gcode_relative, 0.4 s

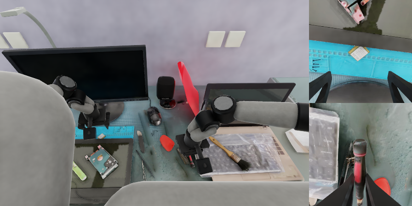R 336 -68 76, -1 0 -100, -22 98 0, 15. L 463 315 61, 1 1 -100, -17 99 1, 78. Base. Camera 66 61 630, 70 0 -72, 0 -100 0

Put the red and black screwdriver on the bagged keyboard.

T1 G91 G1 X2.5 Y-55.1 Z0.6 A0.4 B-0.1 C4.3 S0.0
T2 G91 G1 X-4.2 Y-4.0 Z-27.9 A-0.4 B0.6 C-0.3 S79.7
